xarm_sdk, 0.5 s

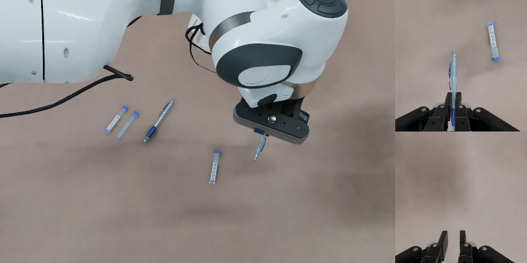R 438 -485 122, 0 0 -100, 99 14 0, 21. L 353 -150 77, -3 3 -100, 38 93 2, 8. Camera 0 -3 799, 43 -1 -90, 0 -100 1
right.set_servo_cartesian([438.1, -485.3, 121.8, -179.9, -0.2, 98.2])
right.set_gripper_position(199)
left.set_servo_cartesian([352.6, -149.5, 77.3, 178.8, -2.4, 158.0])
left.set_gripper_position(79)

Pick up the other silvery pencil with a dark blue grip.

right.set_gripper_position(197)
left.set_servo_cartesian([330.3, -130.3, 91.3, 176.0, -17.3, 180.1])
left.set_gripper_position(3)
